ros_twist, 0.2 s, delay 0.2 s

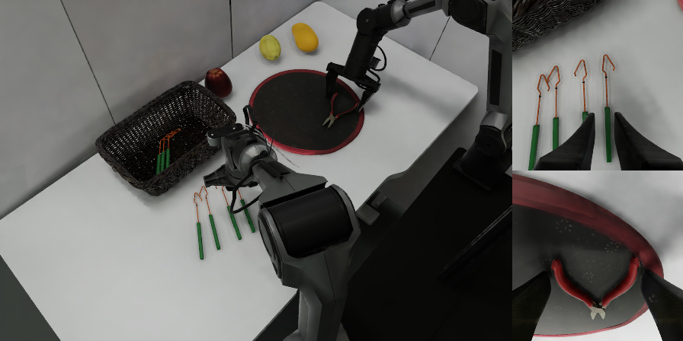R 352 -258 21, -7 34 -94, -98 -17 1, 87. L 337 146 88, 26 -16 -95, -47 -88 2, 17. Camera -14 451 839, 38 -39 -84, -71 -71 1

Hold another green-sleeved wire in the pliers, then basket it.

right_twist: {linear: {x: 0.000, y: 0.000, z: 0.000}, angular: {x: 0.00, y: 0.00, z: 0.00}}
right_gripper: {position: 0.088}
left_twist: {linear: {x: 0.001, y: 0.000, z: -0.059}, angular: {x: -0.01, y: -0.01, z: 0.02}}
left_gripper: {position: 0.016}
